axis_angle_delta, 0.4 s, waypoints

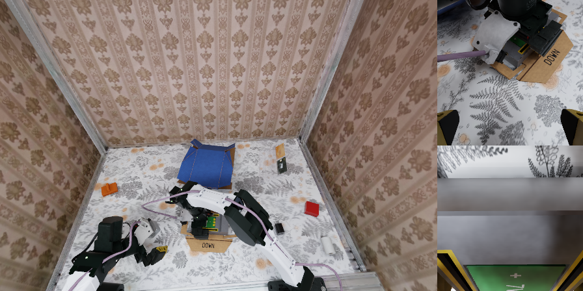R 263 2 21, -4 -25 -97, 99 -14 0, 93. L 184 177 119, 42 -66 -62, -84 -54 1, 93. Camera -89 -35 896, 67 -4 -74, -7 -100 -1

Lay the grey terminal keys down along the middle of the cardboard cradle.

right position: 0.0 0.0 0.2; rotation: -0.98 0.20 -0.01 0.2; gripper: 9.4
left position: 0.0 0.0 0.0; rotation: -0.14 0.98 -0.13 0.1; gripper: 9.4
